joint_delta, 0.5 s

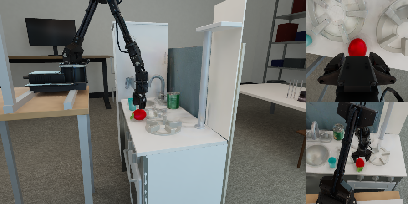R joints -27 29 37 5 24 -39, 237 -118 66, -1 1 -100, 12 -99 -1, 55. Camera 65 -795 269, 31 91 -27, 95 -32 0

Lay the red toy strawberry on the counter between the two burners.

R604374522482592621501
